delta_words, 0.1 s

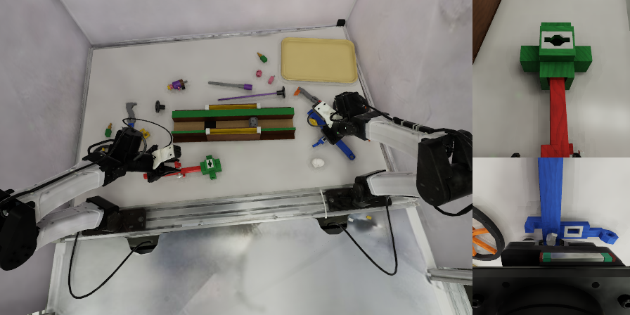R 317 854 431, -9 91 39, -78 18 -60, 20. L -209 812 280, 72 68 14, 20 -2 -98, 32. Camera 885, -1 93 36, 100 2 0

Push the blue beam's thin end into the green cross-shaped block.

R left 4 up 13 away 4 tipaway 1 close 20 L left 2 up 10 away 2 tipaway 1 tipright 1 open 1
